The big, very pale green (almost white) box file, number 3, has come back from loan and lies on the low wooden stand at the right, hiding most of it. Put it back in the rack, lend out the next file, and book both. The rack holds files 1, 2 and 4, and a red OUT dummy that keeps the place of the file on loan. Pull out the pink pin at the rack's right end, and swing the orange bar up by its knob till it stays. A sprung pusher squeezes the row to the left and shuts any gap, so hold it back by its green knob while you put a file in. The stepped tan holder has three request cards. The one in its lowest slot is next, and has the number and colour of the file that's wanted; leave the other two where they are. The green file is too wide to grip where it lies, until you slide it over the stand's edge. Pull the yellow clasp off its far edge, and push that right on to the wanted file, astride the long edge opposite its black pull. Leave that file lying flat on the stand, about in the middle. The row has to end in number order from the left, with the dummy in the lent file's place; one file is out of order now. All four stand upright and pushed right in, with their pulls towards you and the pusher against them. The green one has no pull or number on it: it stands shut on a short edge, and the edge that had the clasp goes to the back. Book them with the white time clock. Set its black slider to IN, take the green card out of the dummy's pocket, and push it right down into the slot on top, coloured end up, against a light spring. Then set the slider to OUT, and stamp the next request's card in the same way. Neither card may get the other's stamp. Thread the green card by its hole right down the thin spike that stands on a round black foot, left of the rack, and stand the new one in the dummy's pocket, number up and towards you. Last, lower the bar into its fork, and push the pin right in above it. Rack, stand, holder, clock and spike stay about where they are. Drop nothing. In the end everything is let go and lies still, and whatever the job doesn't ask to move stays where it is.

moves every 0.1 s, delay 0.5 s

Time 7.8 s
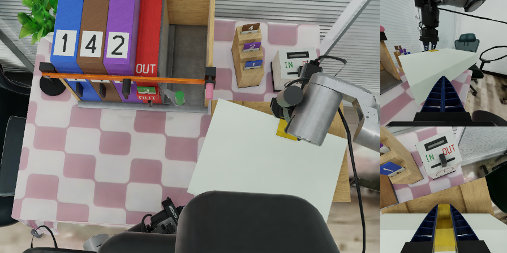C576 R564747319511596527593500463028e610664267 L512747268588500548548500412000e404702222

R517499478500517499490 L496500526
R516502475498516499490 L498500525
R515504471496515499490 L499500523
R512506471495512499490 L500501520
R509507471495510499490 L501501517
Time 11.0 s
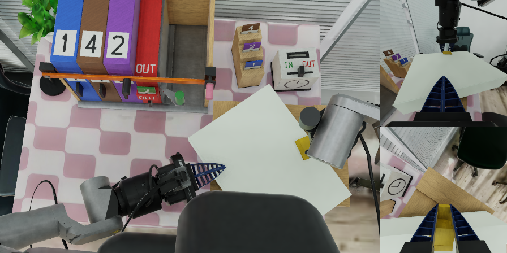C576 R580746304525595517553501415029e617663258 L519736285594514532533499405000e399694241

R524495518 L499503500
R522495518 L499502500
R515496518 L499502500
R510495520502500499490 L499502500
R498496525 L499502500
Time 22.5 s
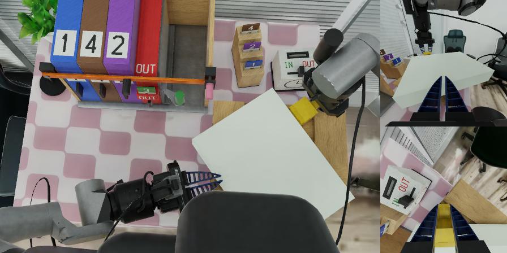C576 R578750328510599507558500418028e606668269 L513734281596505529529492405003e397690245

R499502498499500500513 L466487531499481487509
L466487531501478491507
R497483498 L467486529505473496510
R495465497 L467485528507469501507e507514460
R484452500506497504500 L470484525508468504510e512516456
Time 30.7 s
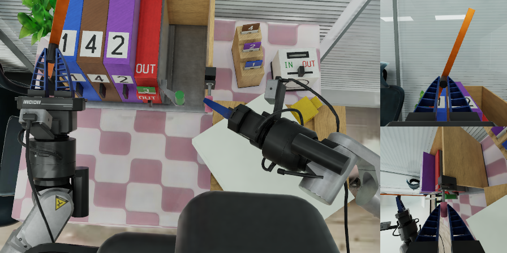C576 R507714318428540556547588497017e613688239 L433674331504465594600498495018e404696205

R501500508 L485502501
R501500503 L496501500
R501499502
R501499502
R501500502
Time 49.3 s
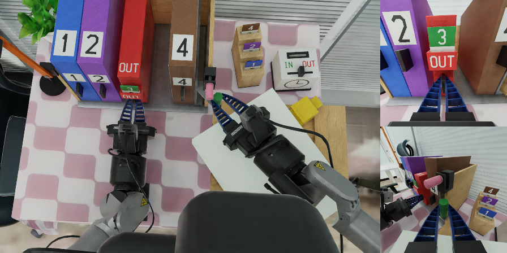C576 R514731326437521575576500564020e605700226 L461756336506499600600500494008e431716221

R504500501 Le495499504
R504500502
R504500502
R503500501
R503500501 L499499484
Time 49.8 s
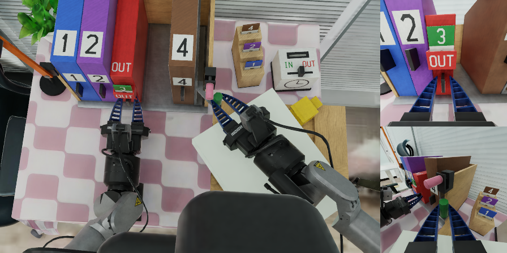C576 R514731326437521575576500564020e605700226 L458756336505500600600500495030e429716221

R504500501 L497500467
R504500502 L494500466
R503500502 L492496475501500500500
R503500501 L485484488505500500500
R504500501 L479479495506500499500
R503500501 L472471501508500499500
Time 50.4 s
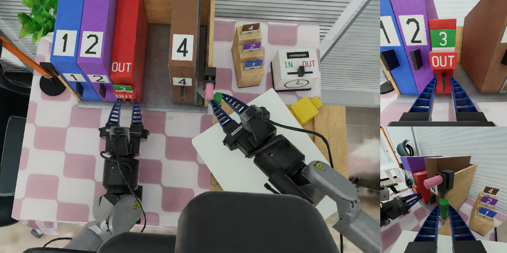C576 R514731326437521575576500564020e605700226 L458755332505499600600499495031e426715219

R503500501 L468468502509500500500
R504500502 L480480502506499501500
R504500502 L494494500
R503500501
R503500501
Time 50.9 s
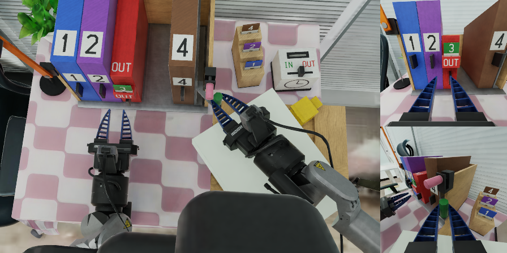C576 R514731326437521575576500564020e605700226 L451749324505492600600499495031e420711213

R504500501
R504500501
R503500502
R503500502
R503500501
R504500501
R504500501
R503500501
R503500502
R504500502 L501499509
R504500501 L501498517
R503500501 L501497522500500500494
R503500501 L501497522499500500494
R504500502 L502497522500501500492
R504500502 L502496522500501499494
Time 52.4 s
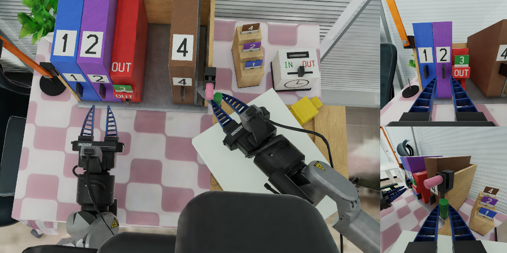C576 R514731326437521575576500564020e605700226 L444742325504486599600500496032e416709214

R503500501 L501498513500500500476
R503500501 L500498505500500500478
R503500501 L500501501500500500493
R504500502 L500501501500500500493
R504500502 L500501501500500500493
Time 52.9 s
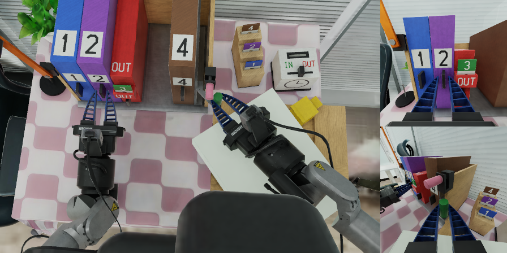C576 R514731326437521575576500564020e605700226 L444741334505486599600500495023e416710218

R503500501
R503500501
R503500501 L498500484
R504500501 L497498466
R504500502 L496499452
R503500502 L495499448
R503500501 L495500446e496484461
R504500501 L495500446e499483462
R503500501 L494500447
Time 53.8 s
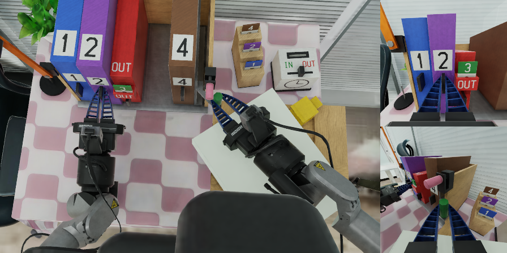C576 R514731326437521575576500564020e605700226 L444740330505486599600500495008e416708215

R503500502 L495500447
R504500502 L495499446
R503500501 L495499446
R503500501 L495499447
R504500501 L495499448
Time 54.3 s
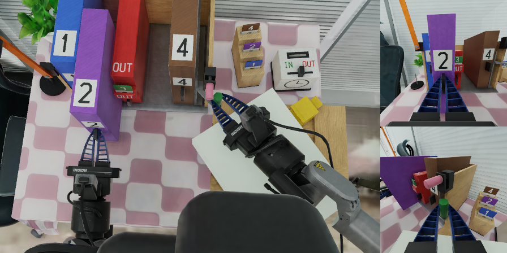C576 R514731326437521575576500564020e605700226 L443739303505486599600500495008e414701198

R504500502 L499499458e506486479
R503500502 L502499467e508489483
R503500501 L511498480
R504500501 L521499488500502500493
R503500501 L538499494500504499493
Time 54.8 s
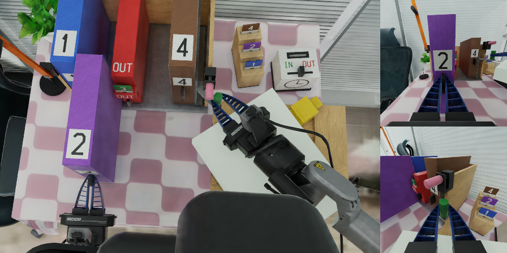C576 R514731326437521575576500564020e605700226 L442738278505485599600500495008e413693187

R503500502 L550499496500504499493
R504500502 L552497498500504499493
R503500501 L546497499500503499493
R503500501 L526498500
R504500501 L508498501
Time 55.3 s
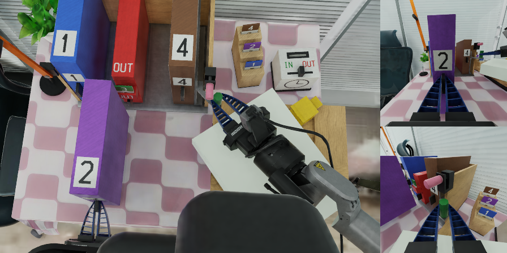C576 R514731326437521575576500564020e605700226 L451738266508487599600501492008e419690180

R504500502
R503500502
R503500501
R504500501
R503500501
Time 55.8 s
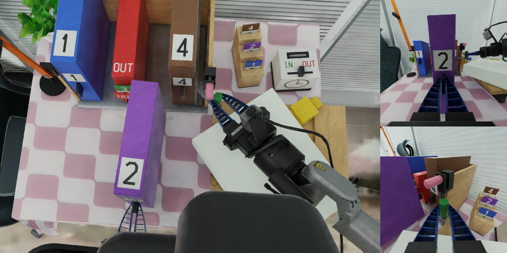C576 R514731326437521575576500564020e605700226 L468737265511487598599499489008e426694179

R503500502
R504500502
R503500501
R503500501
R503500501
R504500502
R504500502 L504500516
R503500501 L508500532
R503500501 L509498544502498500493
R503500501 L510499548501497500493
R504500501 L510499549501496499493
R504500502 L510500548501496499493
R503500502 L509501549501497500493
R503500501 L508501549501497500493
R503500501 L505500549
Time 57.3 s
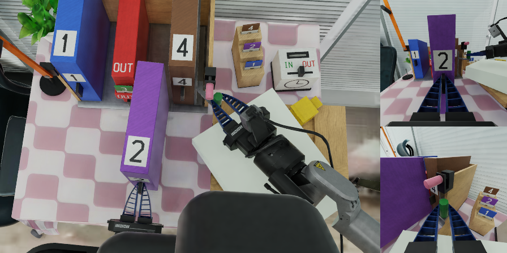C576 R514731326437521575576500564020e605700226 L472738282510487599599500490008e429700185

R503500501 L504500549
R504500502 L503500549
R504500502 L504500548
R503500501 L503500541
R503500501 L502500535e501508532
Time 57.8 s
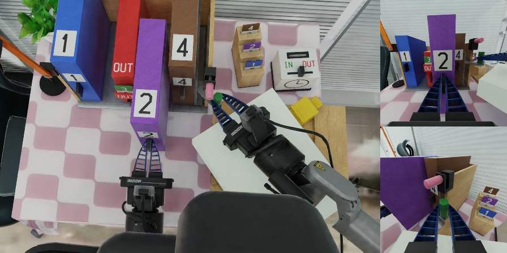C576 R514731326437521575576500564020e605700226 L475739307505486599600499495008e437710196

R503500501 L501501527e497506527
R504500501 L503501520
R504500502 L498501512
R503500502 L491501507
R503500501 L481501504e482497506
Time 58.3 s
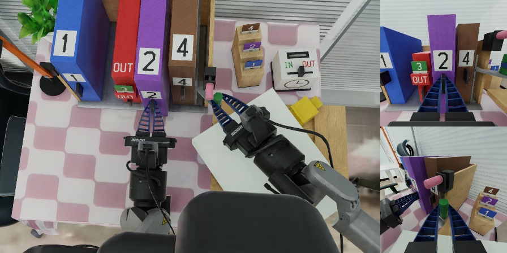C576 R514731326437521575576500564020e605700226 L476739328505486599600499495008e441717209

R504500501 L476501503e477496506
R503500501 L475501502
R503500501 L475500502
R504500502 L472500502
R504500502 L472501502
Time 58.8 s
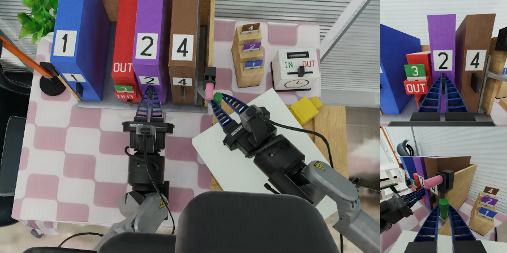C576 R514731326437521575576500564020e605700226 L473739335505486599600499495008e439718217

R503500501 L483501501
R503500501 L494501500
R503500501 L499501499500500500514
R504500502 L499501499500500500514
R504500502 L499501499499500500510
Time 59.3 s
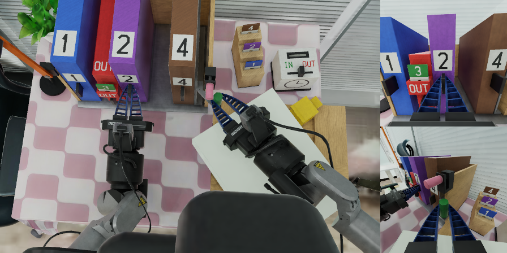C576 R514731326437521575576500564020e605700226 L459739336505486599600499495008e429715218

R503500501 L499502499
R503500501 L498503499
R503500501 L498504499
R504500502 L497506483499499500508
R504500502 L495508466499499500508
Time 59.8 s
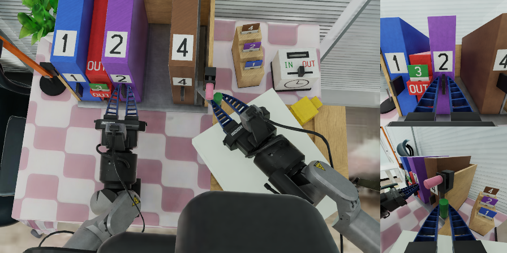C576 R514731326437521575576500564020e605700226 L458739336505485599600500495020e427715218

R503500501 L498510464498502499508
R503500501 L501508470497503499505
R503500501 L506506473494506497507
R504500501 L511506471491510494505
R504500502 L518507461485517489511
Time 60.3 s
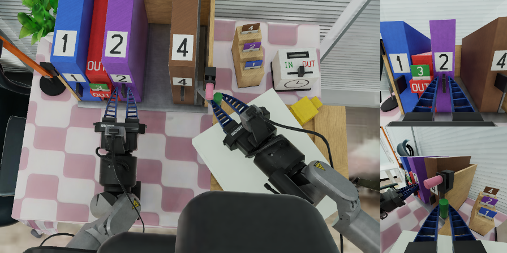C576 R514731326437521575576500564020e605700226 L457739330504485599600499496027e425713215

R503500502 L525508450480522486509
R503500501 L530508444478524485514e457461491
R504500501 L532508444477524483510
R503500501 L535507445477522482513
R503500502 L539507446478520481509
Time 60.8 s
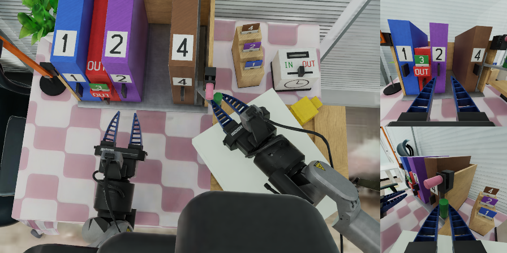C576 R514731326437521575576500564020e605700226 L463741315520496598597486480040e415705206

R504500502 L543506449478518479513
R503500501 L544506451477517479509
R503500501 L545505453477514478511
R503500501 L546506455477513478508
R504500501 L547506455477512478511
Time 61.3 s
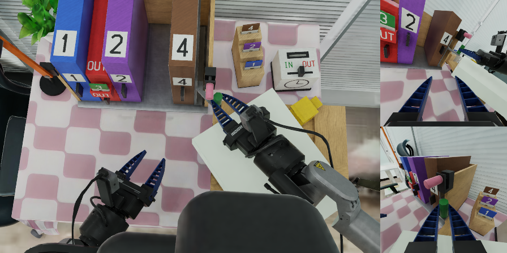C576 R514731326437521575576500564020e605700226 L480744291557516581574447459060e398691207

R504500502 L547506456477512478508
R503500502 L542506459480511480509
R503500501 L537505464483510483506
R503500501 L521504479490506491500
R503500501 L506502493498502498500
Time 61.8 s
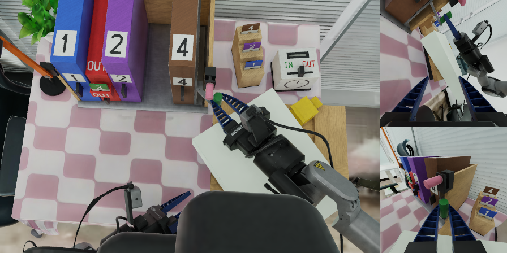C576 R514731326437521575576500564020e605700226 L507746265584511553526406479081e399695222

R504500501 L499502500
R504500502 L500502499
R503500502 L500502499
R503500501 L500502499
R503500501 L500502499
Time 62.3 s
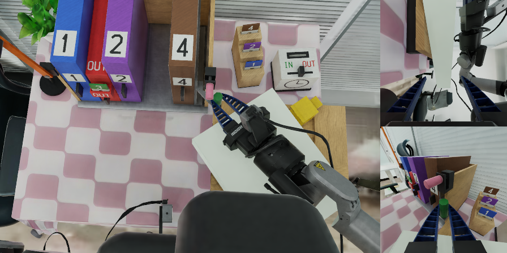C576 R514731326437521575576500564020e605700226 L522747252591500541499400500089e408705229

R503500501
R504500502
R504500502
R503500501
R503500501
R503500501
R504500502 L511500505500499500496
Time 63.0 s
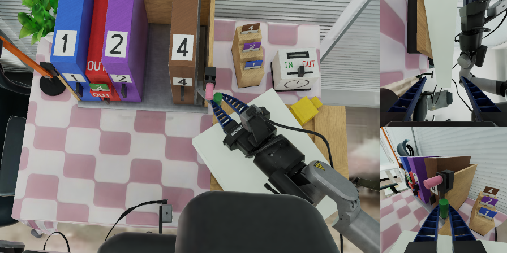C576 R514731326437521575576500564020e605700226 L522748252591500541500400501089e409705229

R504500502 L522501511
R503500501 L526500515
R503500501 L525501514
R503500501 L528500514
R504500502 L531500515e523512510
R504500502 L518499510e514507509
R503500501 L505499502
R503500501 L500502499500500501460
R503500501 L500501500500500501460
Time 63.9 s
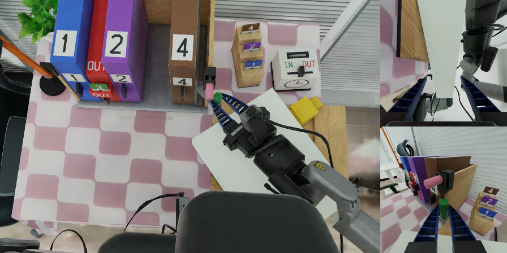C576 R514731326437521575576500564020e605700226 L535748258591500541500400501086e415710231

R504500502 L499501501500499500469
R504500502 L499501501500499500485
R503500501 L499501501500500500485
R503500501 L499501501500500500484
R503500501 L494498499501499500490
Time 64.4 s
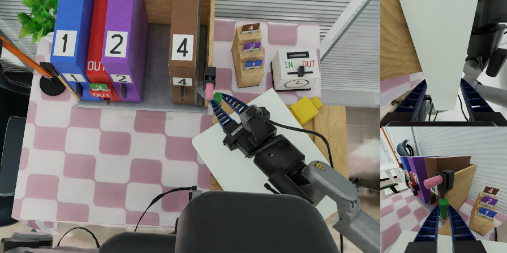C576 R514731326437521575576500564020e605700226 L539748260591500541500400500056e420712233

R504500502 L488496497502499499490
R504500502 L482496494502497498490
R503500501 L480497492501495499490
R503500501 L467499486500491500490
R503500501 L456498482500488499490e481488474
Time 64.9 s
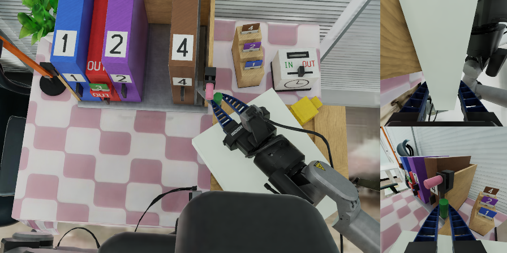C576 R514731326437521575576500564020e605700226 L539748260591499542500400500056e419712231

R504500502 L450499483499485500490e482486469
R504500502 L449498488499483500490
R503500501 L447496495500480501490
R503500501 L447495502501477501490
R503500501 L447492511505475505490
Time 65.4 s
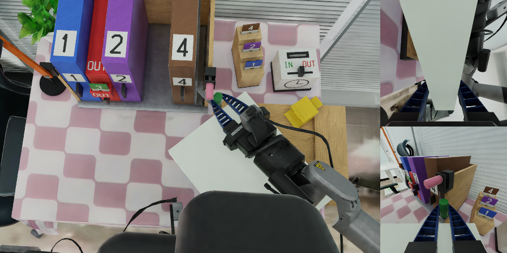C576 R514731326437521575576500564020e605700226 L526747256586497551498400498056e414709225

R504500502 L449490516508475511490
R504500502 L455487523513477517490
R503500501 L461485527517478521490e507492473
R503500501 L468487527518481523490e511496476
R503500501 L471490524518483526490
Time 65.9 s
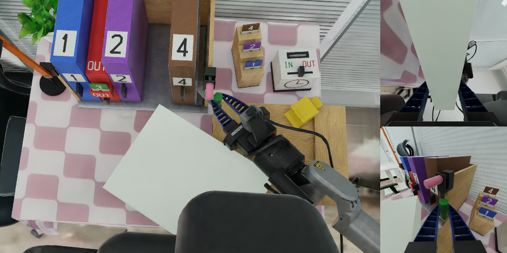C576 R514731326437521575576500564020e605700226 L499746252563498578502400496056e409702209

R504500502 L475496519518486528490
R504500502 L479499516517487529490
R503500501 L483504512515489531490
R503500501 L485506509514491531490
R503500501 L486508508514491531490
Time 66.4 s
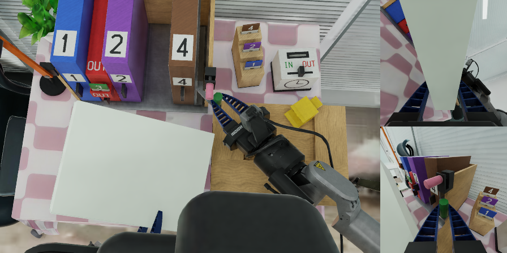C576 R514731326437521575576500564020e605700226 L478740263531492595543412479056e412698196

R504500502 L486508508514491532490
R504500502 L488507508513492528490
R503500501 L489506508511493524490e515508500
R503500501 L494502506507496513490e510504498
R503500501 L496500502502498503490
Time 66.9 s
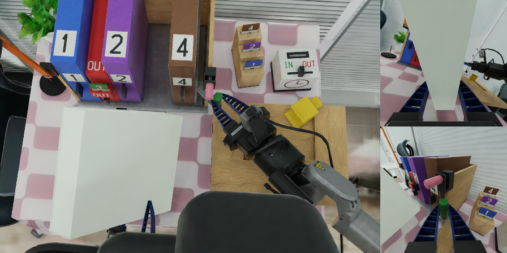C576 R514731326437521575576500564020e605700226 L469743269520481596587458474056e419702194

R504500501 L498498500
R504500502 L499497500
R503500502 L499497501
R503500501 L499497501
R503500501 L499497501
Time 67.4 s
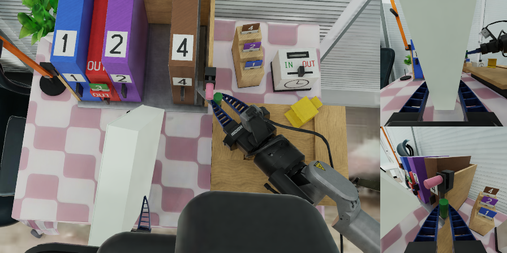C576 R514731326437521575576500564020e605700226 L464746271519475595598500480056e425706194

R503500501 L499498500
R504500502 L499498500
R504500502 L499498500
R503500501 L499498501
R503500501 L499498501
R503500501 L499498500
R504500502 L507497515498497501490
R504500502 L515497530496494501490
R503500501 L516494539495492500490
R503500501 L515495542493492501490
R503500501 L513494544491493500490
R504500502 L511496544490494500490
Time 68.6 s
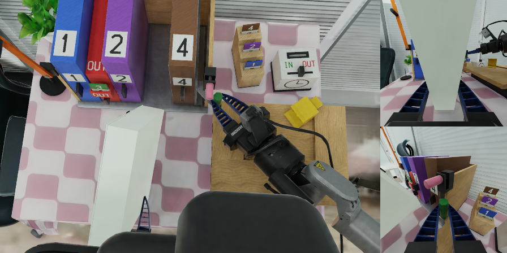C576 R514731326437521575576500564020e605700226 L466747273518477596598501481056e426706194

R504500502 L507495545490496501490
R503500501 L504496546489497501490
R503500501 L501495547490498500490
R503500501 L500495547491498500490
R504500502 L499495544494498500490
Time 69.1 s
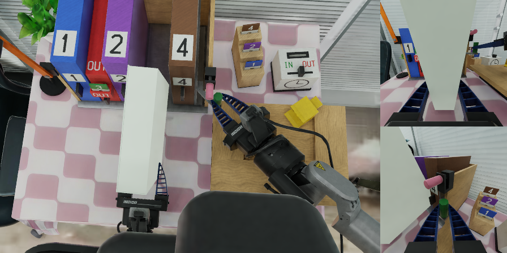C576 R514731326437521575576500564020e605700226 L474747295507494600600500493056e433708193

R504500502 L499494541497498499490
R503500501 L499497532498499500490e517509517
R503500501 L499498525498499499490e507508517
R503500501 L499498514
R504500501 L499497505
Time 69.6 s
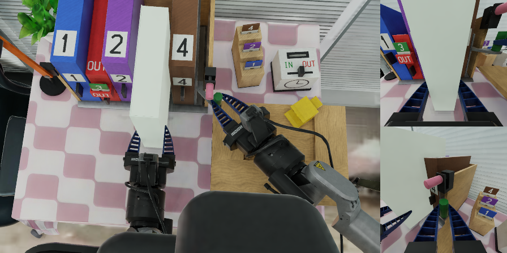C576 R514731326437521575576500564020e605700226 L476748318505514599600500495056e443711195

R504500502 L499497501501500500528
R503500502 L499497502501500500529
R503500501 L500498501501500501520
R503500501
R503500501
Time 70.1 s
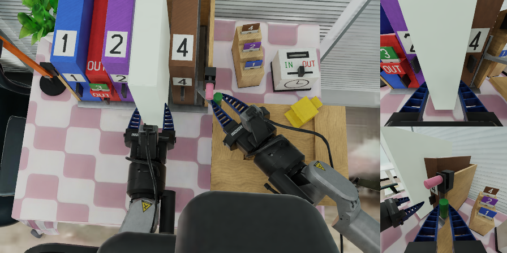C576 R514731326437521575576500564020e605700226 L475748327504518598600499496056e450714200

R504500502
R504500502
R503500501 L499501489
R503500501 L498503477502500500500
R503500501 L498505474e469494496
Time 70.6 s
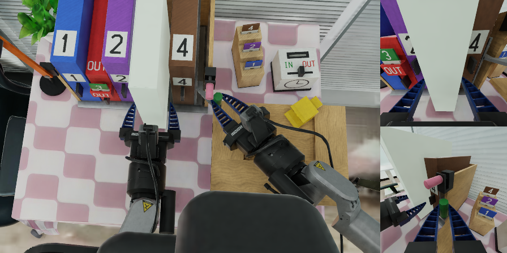C576 R514731326437521575576500564020e605700226 L475748328504516599600500496083e449714200

R504500502 L499505476501501501500e472495498
R504500502 L501500485504501499475
R503500501 L501498492505501499475
R503500501 L501497497505501500461
R503500501 L501497499505501500473
R504500502 L502498508503500501477
